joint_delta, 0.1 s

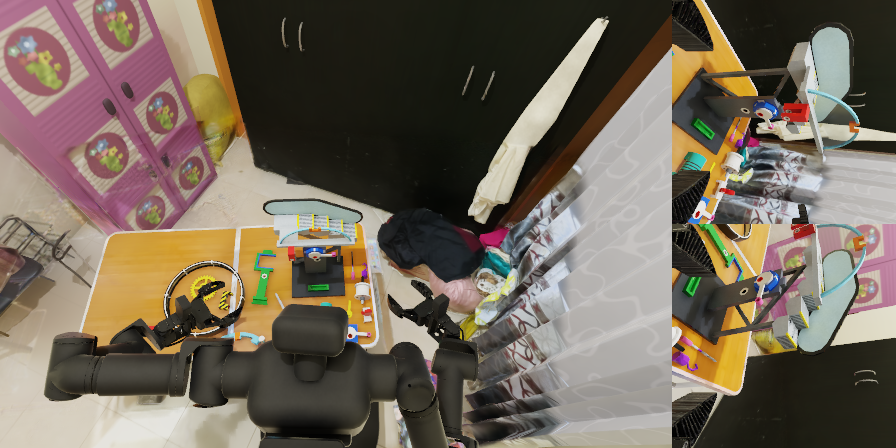R joints 37 -17 -28 -127 -26 18 47, 358 -277 284, 77 58 -25, 56 -81 -15, 105. L joints -20 104 -85 -116 53 -50 -10, 301 282 324, 63 -73 -28, -76 -65 0, 105. Camera -142 -42 1521, 52 -1 -85, 2 -100 2

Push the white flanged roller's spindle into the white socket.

R469518562513493553388500 L500500500500500500500499
